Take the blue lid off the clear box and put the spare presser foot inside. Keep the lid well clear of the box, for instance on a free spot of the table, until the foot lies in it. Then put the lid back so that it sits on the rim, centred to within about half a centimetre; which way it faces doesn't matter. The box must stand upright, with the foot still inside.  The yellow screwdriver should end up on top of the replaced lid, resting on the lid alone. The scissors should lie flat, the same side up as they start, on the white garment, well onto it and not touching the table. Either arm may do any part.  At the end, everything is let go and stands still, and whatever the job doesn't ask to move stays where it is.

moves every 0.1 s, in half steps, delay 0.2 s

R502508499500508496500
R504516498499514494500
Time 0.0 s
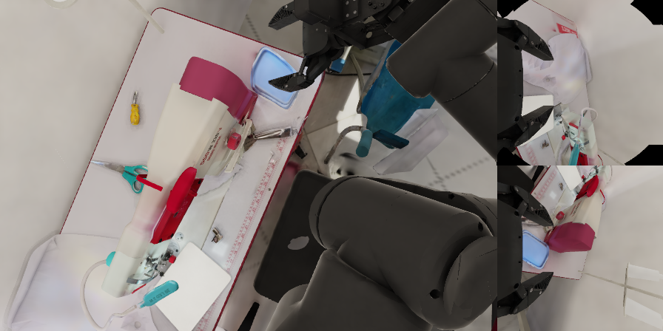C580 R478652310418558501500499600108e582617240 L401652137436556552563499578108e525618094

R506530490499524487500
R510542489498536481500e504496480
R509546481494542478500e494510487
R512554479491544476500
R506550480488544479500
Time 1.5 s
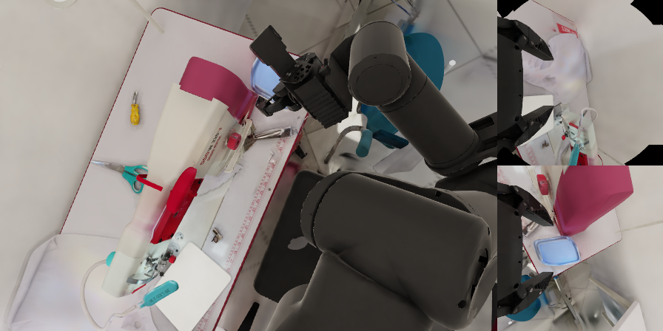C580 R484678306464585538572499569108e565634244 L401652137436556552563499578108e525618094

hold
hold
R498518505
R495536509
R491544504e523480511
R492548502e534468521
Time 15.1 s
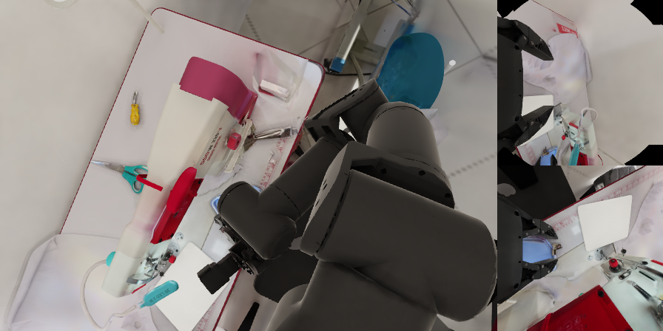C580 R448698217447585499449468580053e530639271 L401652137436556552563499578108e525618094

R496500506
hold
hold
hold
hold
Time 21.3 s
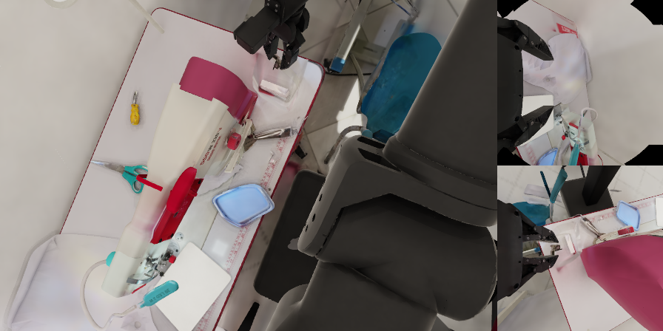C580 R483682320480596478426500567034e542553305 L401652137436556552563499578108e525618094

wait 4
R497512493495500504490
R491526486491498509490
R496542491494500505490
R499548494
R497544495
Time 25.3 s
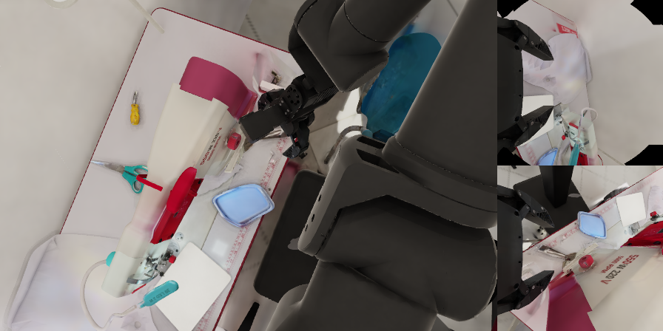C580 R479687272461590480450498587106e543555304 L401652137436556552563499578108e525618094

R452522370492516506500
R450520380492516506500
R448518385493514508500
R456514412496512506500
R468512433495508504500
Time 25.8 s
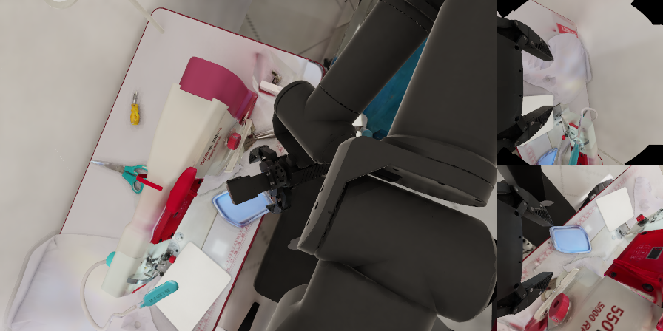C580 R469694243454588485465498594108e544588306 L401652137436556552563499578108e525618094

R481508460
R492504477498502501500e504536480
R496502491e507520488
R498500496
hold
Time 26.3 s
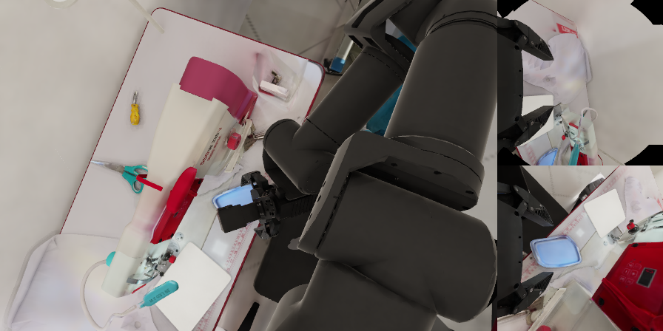C580 R463696231451586485470500595108e543607299 L401652137436556552563499578108e525618094

hold
R497512504
R497526508
R498536505
R501540502
R499534498
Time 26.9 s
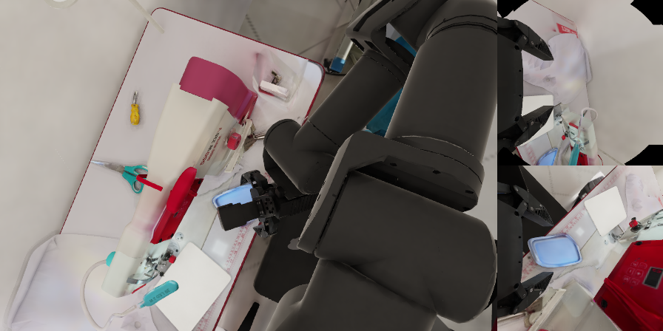C580 R463699232451586486470499595108e543608298 L401652137436556552563499578108e525618094

R501528497
R498518496
R501514497
R501508497500500500470
R501504497500500500470
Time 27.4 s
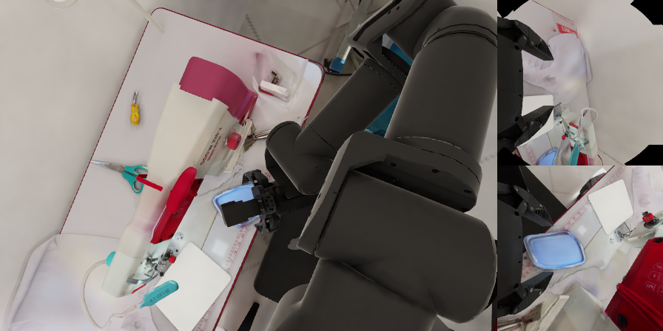C580 R462706232451586486470499596108e543612296 L401652137436556552563499578108e525618094

R500502496500500500474
R501502497500500500487
R502502499500500500486
R502502499500500500486
hold
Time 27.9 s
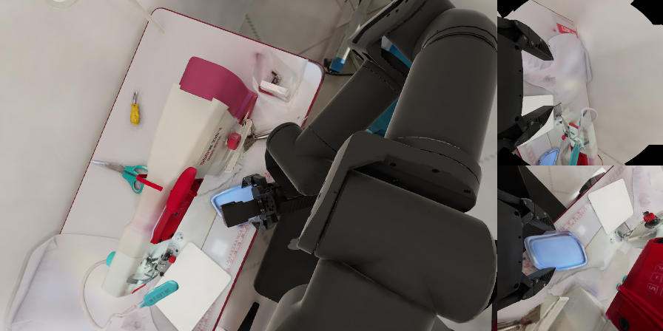C580 R462706232451586486471499596092e543612296 L401652137436556552563499578108e525618094

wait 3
R512484503
R523466507499502498490
R545462521500514500490
R564468536501526502490
R592482554499534498490
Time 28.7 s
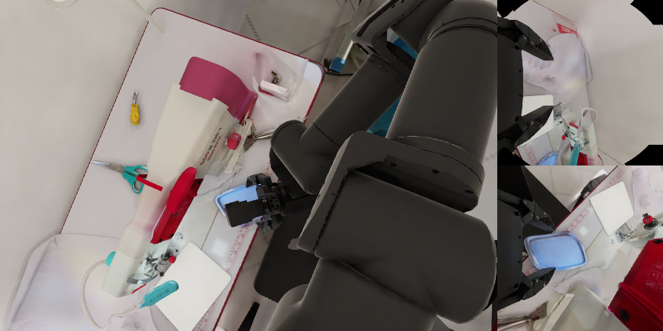C580 R466703233451586487473499596092e545607298 L401652137436556552563499578108e525618094

R602486567499540498490
R596480581500542496490
R584470589500542496490
R558458601502540499490
R546454602499540498490
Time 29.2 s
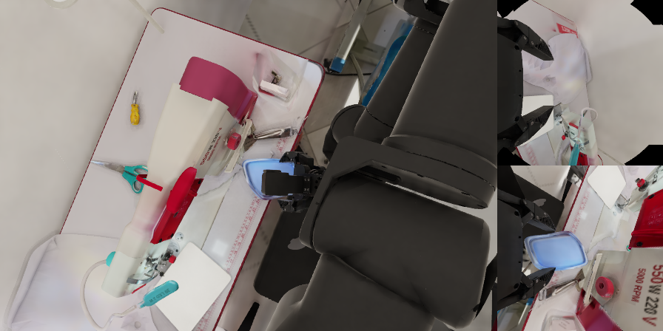C580 R485696251448586505509500600092e548585304 L401652137436556552563499578108e525618094

R528454611502540499490
R517458611502538499490
R507466614500538500490e442430508
R499470620501540502490e444438502
R487484614503536501490
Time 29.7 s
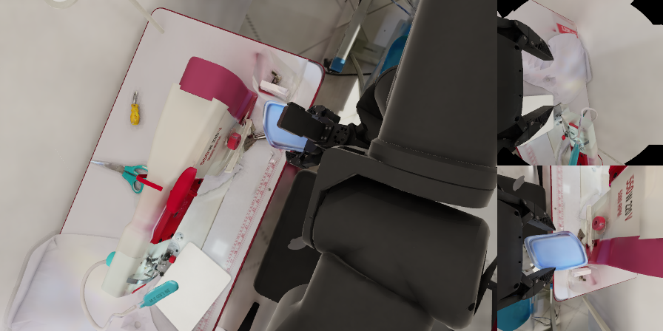C580 R494686280455586524546499589092e539564308 L401652137436556552563499578108e525618094

R474492609503534501490
R447498580502526504490
R433504554503516505490
R440506524501506506490
R455502508
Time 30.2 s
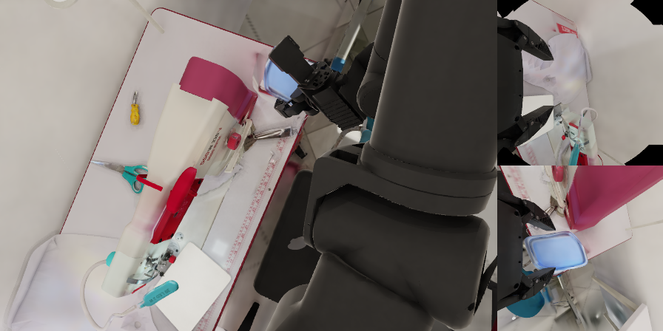C580 R491686306466587537571498571092e532555308 L401652137436556552563499578108e525618094

R476500500
R484498499
R490498498
R493496499
R493496499
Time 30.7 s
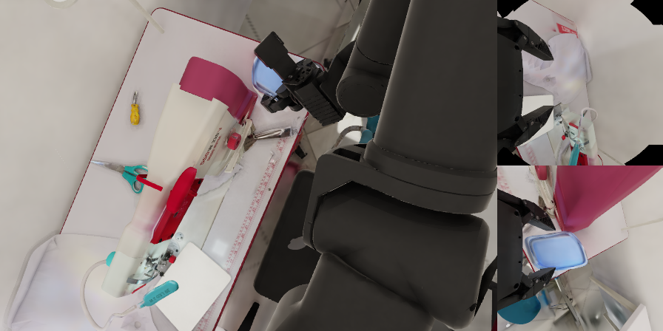C580 R485687308465586538572498570092e533557308 L401652137436556552563499578108e525618094

R493496499
R495498498
R497498499
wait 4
R497510499
R495520498
R496524497
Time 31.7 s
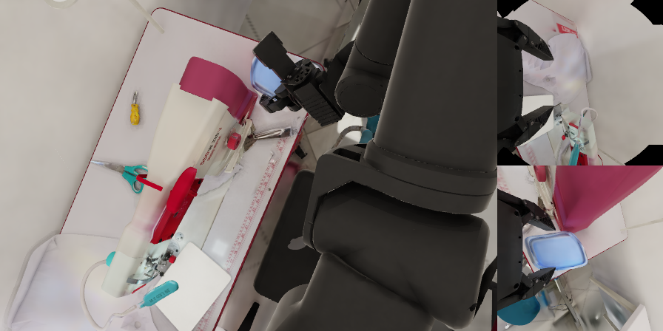C580 R484687308464585538572499570092e534558308 L401652137436556552563499578108e525618094

R499522498
R502518499
R502516499
R502508499
R502504499
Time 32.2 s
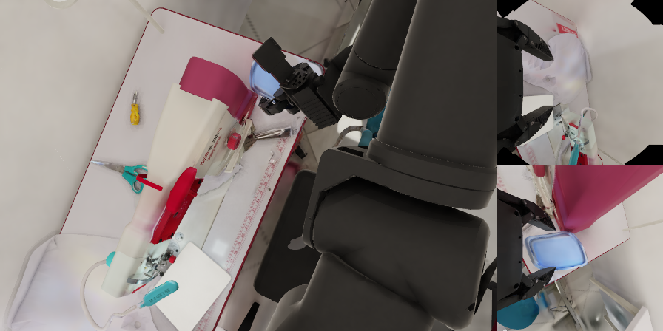C580 R483691307464585538572499570092e536563308 L401652137436556552563499578108e525618094

R502504499
R502504499
R502504499
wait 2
R502502499
hold
R502502499
R502502499
R502504499
R502504499
R502502499499500498517
R502502499499500498517
R502502499500500500513
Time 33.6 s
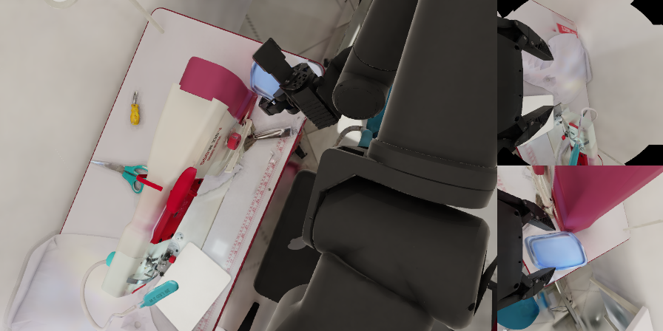C580 R483691307464585538572499570093e536564309 L401652137436556552563499578108e525618094

R500500500500500500506
R505482506499494498500
R505464511496486497500
R501458526496474497493
R498462534496468495493
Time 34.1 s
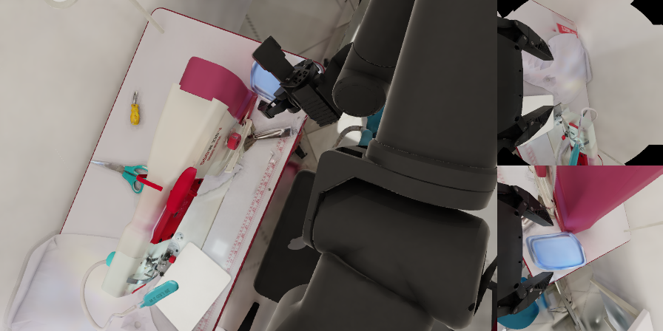C580 R483690307464586535569500572108e534560308 L401652137436556552563499578108e525618094

R494470549497460493485
R484478556496454491487
R473484564498452490480
R456488562498448490486
R441492559497448488479
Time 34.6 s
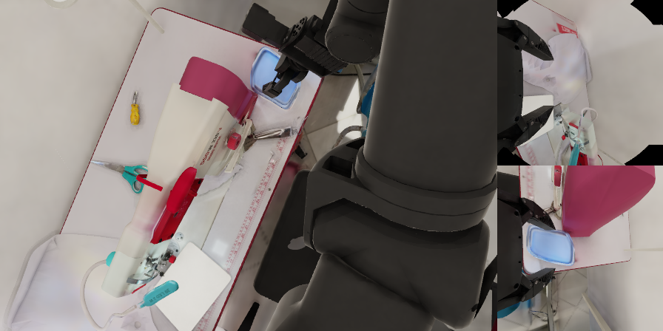C580 R481683316459590514540503592092e523542304 L401652137436556552563499578108e525618094

R430496557498448486485
R409498547502446486478
R397502540504446485484
R384504526504448485479
R379508520507450486486e407546491
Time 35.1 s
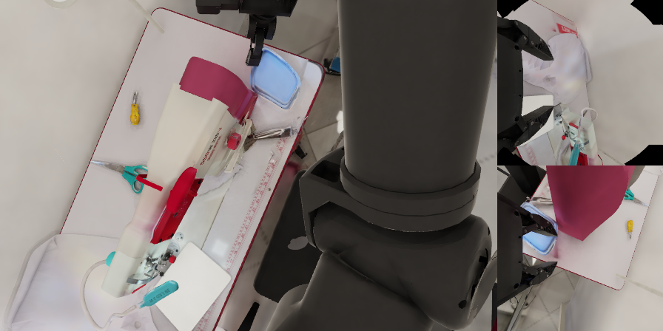C580 R461681329471595492488505599060e505543302 L401652137436556552563499578108e525618094

R377514502509450487491e407548482
R375516493509452487500
R380520475514450487500
R386524465516448488500
R397526445516448488500
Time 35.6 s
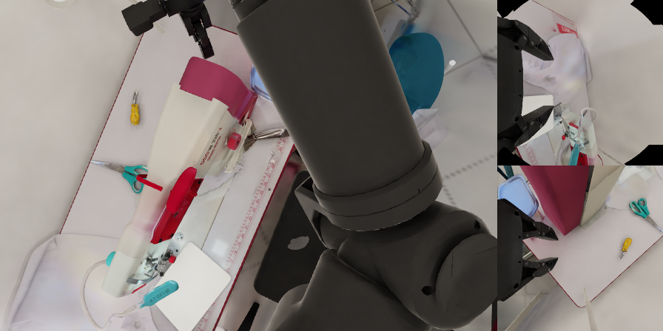C580 R434683331486598490450502587047e483553297 L401652137436556552563499578108e525618094

R400526439518448491500e431538448
R406524427517446494500e443532449
R409524424516448497500
R407522420519448498500
R408522422520448500500
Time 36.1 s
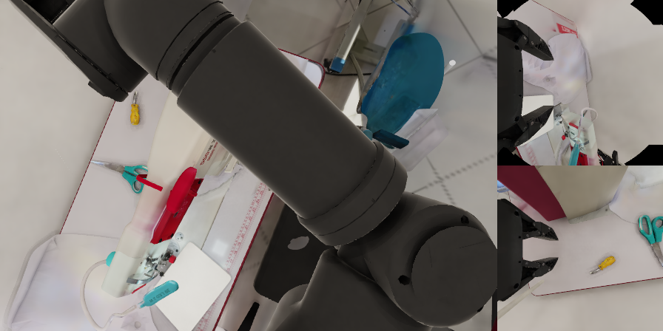C580 R408688318496600503416495554047e464562284 L401652137436556552563499578108e525618094

R409520424519450502500e469536457
R413518428517452503500e478542468
R430514436509464505500
R446512450508472503500
R468508475507482501500
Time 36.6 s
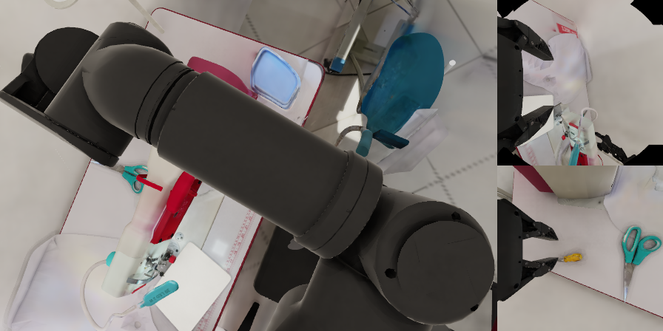C580 R386692301491598517401489511047e454570271 L401652137436556552563499578108e525618094

R483506484503490501500e503518507
R496502495e508510516
R498502492
R500502496
hold
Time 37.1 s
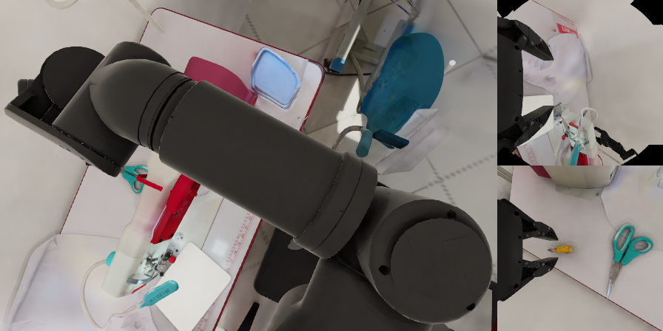C580 R379693296487597520401487499047e453574269 L401652137436556552563499578108e525618094

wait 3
R500514500
R501526497500498500500
R503538492
R500540491499496498500
R498534492e509542509
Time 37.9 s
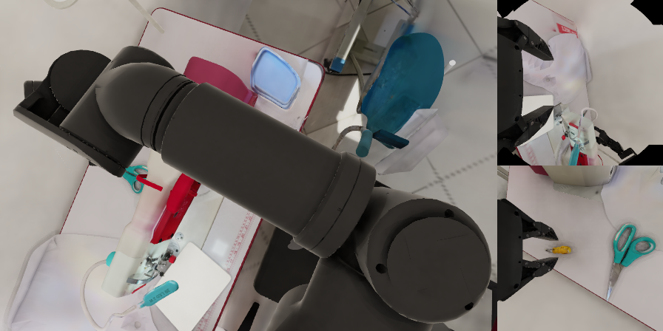C580 R380697296487597520401487498047e453577269 L401652137436556552563499578108e525618094

R499528494e510536513
R500522491
R500516496
R500506500500500500460
R499502498500500500460
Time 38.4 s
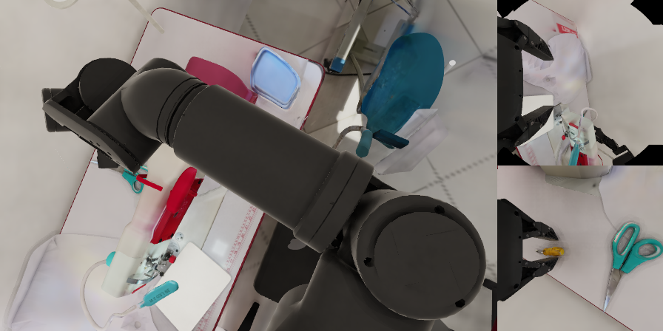C580 R380704295488597519401488497047e454585270 L401652137436556552563499578108e525618094

R497502495500498500464
R498498501501500502480e504510503
R501498497500500500480
R500498496498500501480e500506500
hold
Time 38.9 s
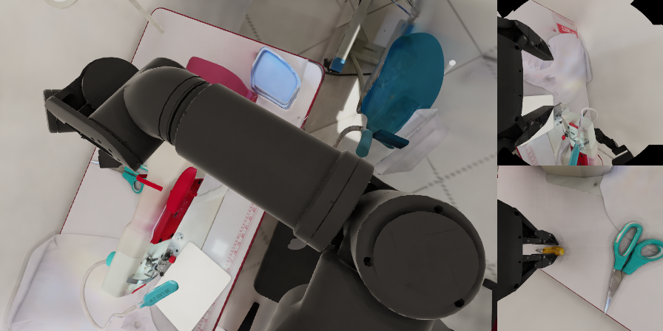C580 R380704295488597520401488497021e454586270 L401652137436556552563499578108e525618094

Re500508496
Re500508496
Re500508496
R509480505
R516462510
R537436531499500498490
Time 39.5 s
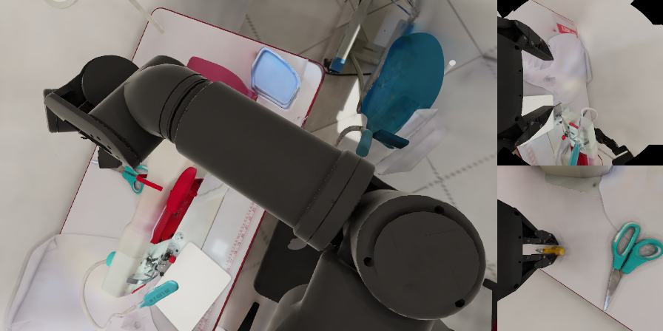C580 R380703294487597519401488496021e455584272 L401652137436556552563499578108e525618094

R556424544497498499490
R574420563497498499490e565410582
R586424566496498497490e580420582
R591432561493498499490
R591436561493496499490
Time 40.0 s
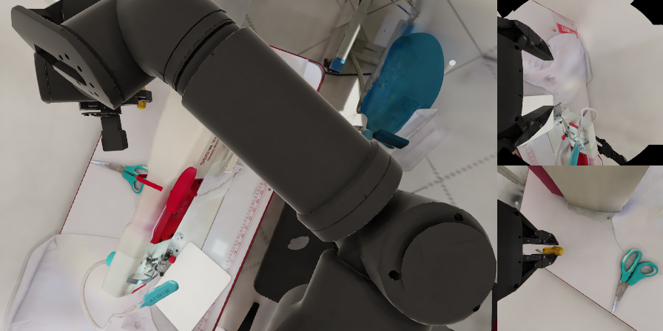C580 R395688304489598517401490494021e464565285 L401652137436556552563499578108e525618094

R595440570496496500490
R597444569497496499490
R601450565500494500490
R607456562501492502490
R616470545500490504490e630476536
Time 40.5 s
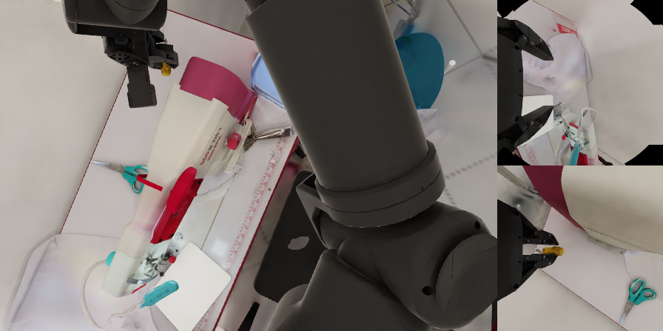C580 R419674320490599513401491490021e488550299 L401652137436556552563499578108e525618094

R621480531502490508490e642486528
R624490506500490509490
R624492495502488508490
R624498481501488506490
R623502475502490504490
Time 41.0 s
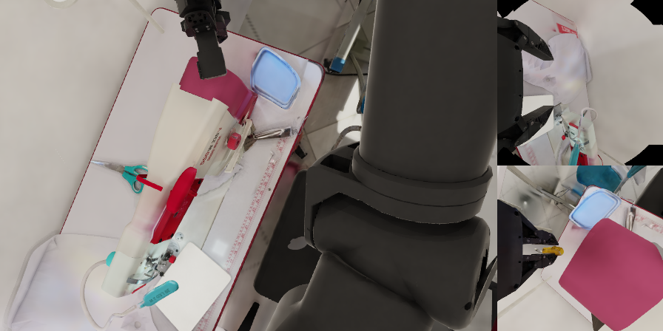C580 R450669329484598513403487478021e517543304 L401652137436556552563499578108e525618094

R614508464503492501490e546456472
R602514454504492498490e533466476
R575524443502494499490
R558532440503496496490
R539540446
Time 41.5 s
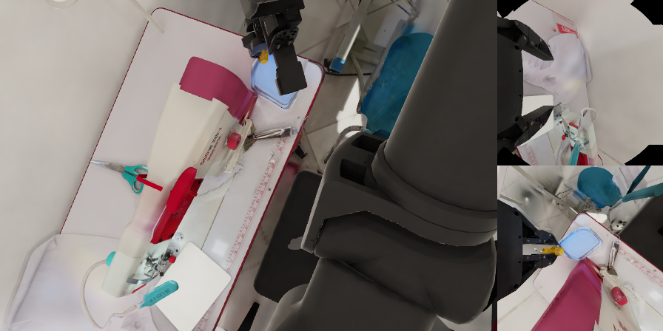C580 R477671320480597513406485469021e531534299 L401652137436556552563499578108e525618094

R528544451500498496490
R518544467
R512540474
R505530487
R502522490
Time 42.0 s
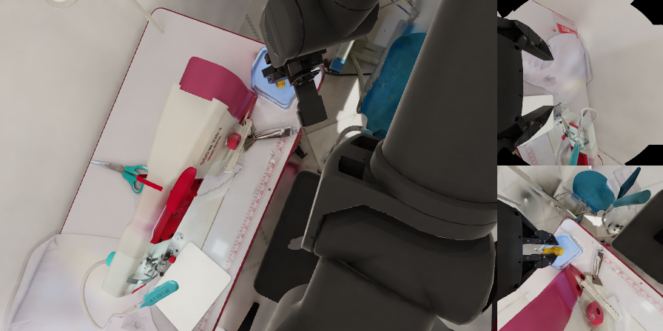C580 R485682309482597515407487467021e532539302 L401652137436556552563499578108e525618094

R499510498
hold
R497500504
hold
hold
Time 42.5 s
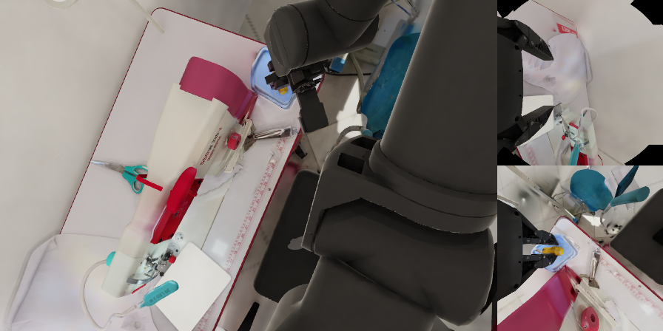C580 R485685307482597514407487467021e532543303 L401652137436556552563499578108e525618094

hold
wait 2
R500500500500500500526
R500498500500500500526
R500498500500500500522
R500498500500500500509
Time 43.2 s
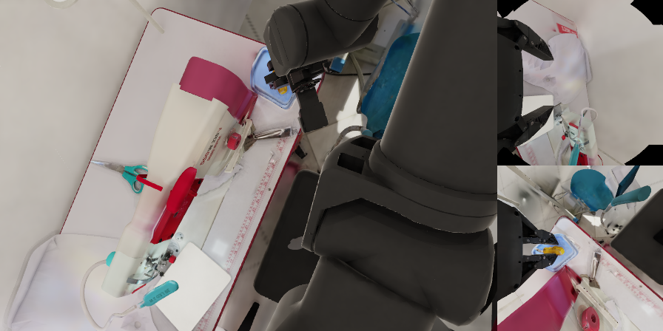C580 R485685307482597514407487467030e532542303 L401652137436556552563499578108e525618094

R502480504
R505462506498502501500
R508440523496510500500
R510426535493516499500
R487430557492524502500
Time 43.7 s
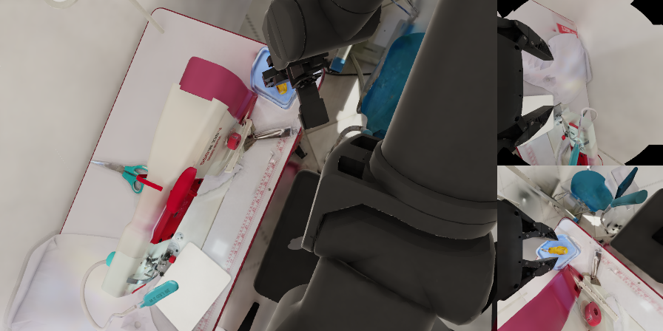C580 R486680308482598513406487469045e532538301 L401652137436556552563499578108e525618094

R472444566489534501500
R431456565488540497505
R399464558487542495505
R376474543485538496506
R374480533485538496500
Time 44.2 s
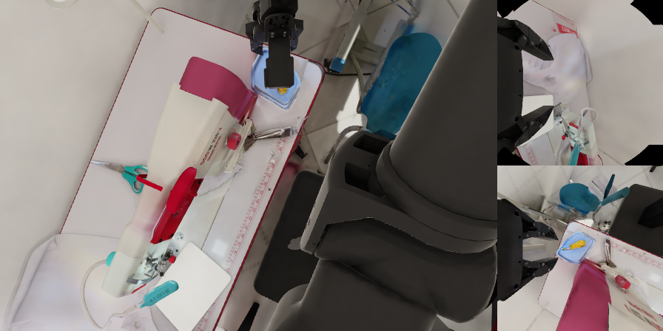C580 R479666321489599507401489500048e532532297 L401652137436556552563499578108e525618094

R369486522486538498505
R369492513486538498500
R373500502484538499500
R376506494484538499500
R380516479486540498500
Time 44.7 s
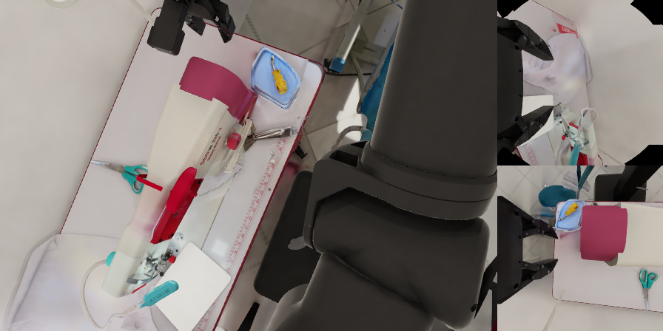C580 R447660328493600496407495537054e520548306 L401652137436556552563499578108e525618094

R383524467487542500500
R394536448490542502500
R403542435491544504500
R416546416491542504500e434540482
R422546410494542505500e443544483
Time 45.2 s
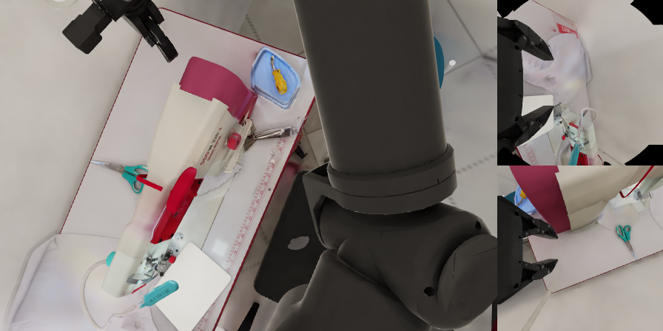C580 R417665320487598487430500572055e493554303 L401652137436556552563499578108e525618094

R426546400494542507500
R427546402496540506500
R429544401496540506500
R430544403496542506500
R429544401497542508500
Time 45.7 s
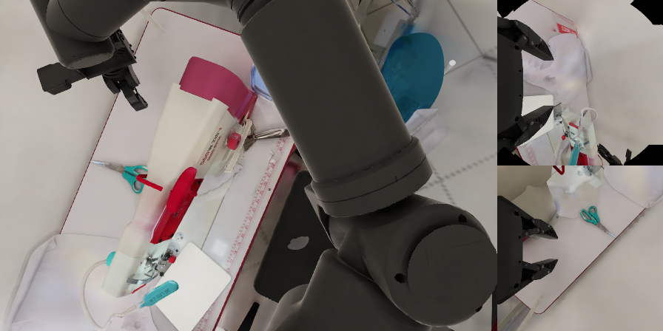C580 R396675298476597491465500594055e478564297 L401652137436556552563499578108e525618094

R430544403497542508500
R429546401497542508500
R430546403499542507500
R436546402499540507500
R438546405502540508500
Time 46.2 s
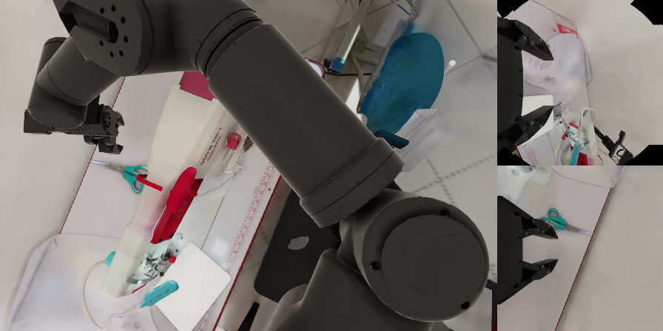C580 R377685275467594502506499600055e464577285 L401652137436556552563499578108e525618094

R453538425503532505500
R467530438500522504500
R478518468499514503500e490536465
R490512478500508500500e496528478
R498506490
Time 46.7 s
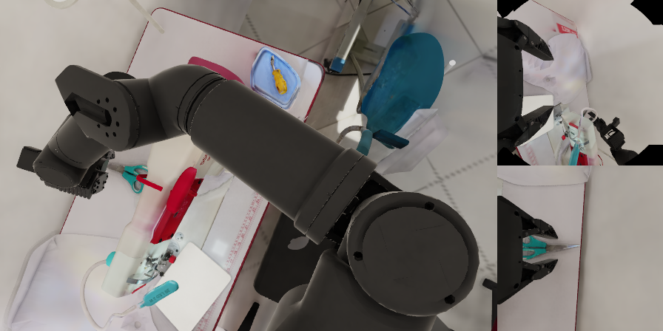C580 R363694256463592514535499594055e455590269 L401652137436556552563499578108e525618094

R498502492
hold
hold
hold
hold
